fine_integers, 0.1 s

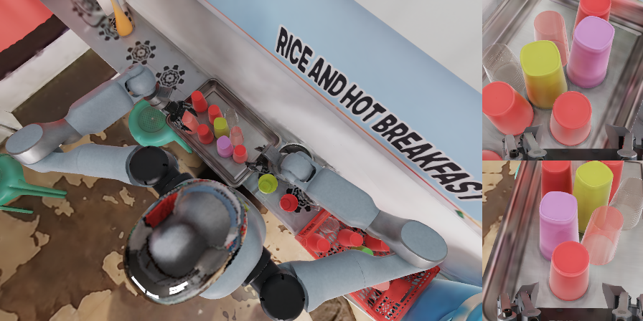R 267 110 158, -6 57 -82, 99 10 0, 68. L 205 384 159, 21 -42 -88, -90 -44 0, 69. Camera 67 -34 1142, 16 16 -98, 69 -73 -1
26741,11046,15823,-17624,-19569,-5578,6824,20497,38447,15860,23956,-14912,5967,6879

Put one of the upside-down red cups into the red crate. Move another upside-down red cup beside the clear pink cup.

26894,12181,15327,-17631,-19546,-5524,6830,20496,38431,15865,23946,-14897,5970,6762
